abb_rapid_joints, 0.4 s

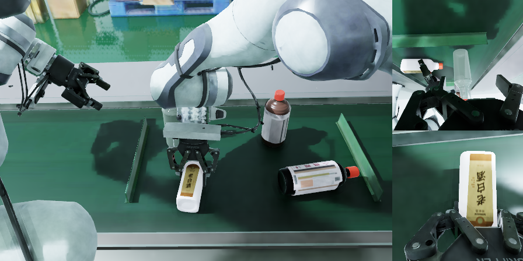R joints 42 38 -4 -104 24 119 26, 386 88 22, -47 3 -88, 9 100 -1, 56. L joints 10 24 12 -110 -51 104 138, 567 336 174, 1 -74 -67, 100 -1 2, 88. Camera -186 38 702, 75 4 -66, 3 -100 -4
T_ROB_R: MoveAbsJ [42.2,38.5,-4.3,-103.9,24.5,118.6,26.3], vmax, fine, tool0;
T_ROB_R: g_MoveTo 56.5;
T_ROB_L: MoveAbsJ [10.2,24.3,11.6,-110.1,-51.2,103.9,138.3], vmax, fine, tool0;
T_ROB_L: g_MoveTo 88.4;

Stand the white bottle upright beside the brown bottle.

T_ROB_R: MoveAbsJ [42.4,33.3,-4.9,-105.0,23.9,114.8,27.3], vmax, fine, tool0;
T_ROB_R: g_MoveTo 16.1;
T_ROB_L: MoveAbsJ [10.4,24.3,11.5,-110.1,-51.3,103.7,138.4], vmax, fine, tool0;
